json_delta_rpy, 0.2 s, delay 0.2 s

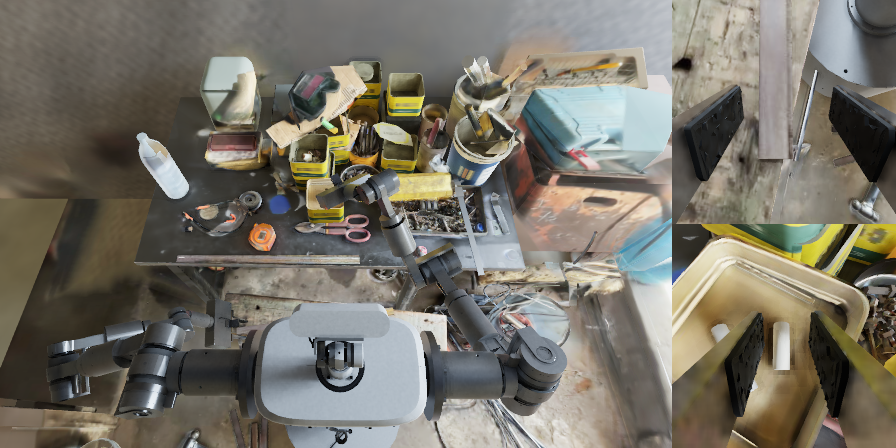R 624 33 125, 55 31 -77, 50 -87 1, 27. L 237 381 -271, 6 -48 -88, -99 -13 0, 55. Camera -109 -4 1235, 47 2 -88, 1 -100 -1

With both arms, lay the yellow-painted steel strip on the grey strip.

{"right": {"position": {"x": -24.9, "y": -3.5, "z": 24.6}, "rotation": {"roll": 0.3, "pitch": -3.7, "yaw": 5.6}, "grip": 0.51}, "left": {"grip": 0.57}}
